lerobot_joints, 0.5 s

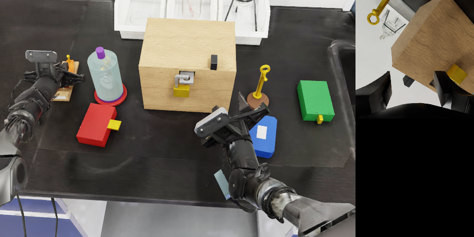R joints 30 118 -62 30 -43 -55, 517 -102 155, 97 16 -17, -23 77 -60, 56. L joints 7 154 -122 63 -7 -61, 705 373 49, 92 0 -40, 0 100 0, 0. Camera 17 -17 816, 56 4 -82, 7 -100 0
{"right_j1.pos": 29.6, "right_j2.pos": 117.7, "right_j3.pos": -62.2, "right_j4.pos": 30.2, "right_j5.pos": -42.6, "right_j6.pos": -55.5, "right_grip.pos": 63, "left_j1.pos": 7.3, "left_j2.pos": 154.2, "left_j3.pos": -122.3, "left_j4.pos": 62.9, "left_j5.pos": -7.3, "left_j6.pos": -60.5, "left_grip.pos": 0}

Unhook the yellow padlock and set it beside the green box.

{"right_j1.pos": 39.8, "right_j2.pos": 127.7, "right_j3.pos": -78.4, "right_j4.pos": 55.6, "right_j5.pos": -47.3, "right_j6.pos": -51.4, "right_grip.pos": 65, "left_j1.pos": 7.3, "left_j2.pos": 154.2, "left_j3.pos": -122.3, "left_j4.pos": 62.9, "left_j5.pos": -7.3, "left_j6.pos": -60.5, "left_grip.pos": 0}
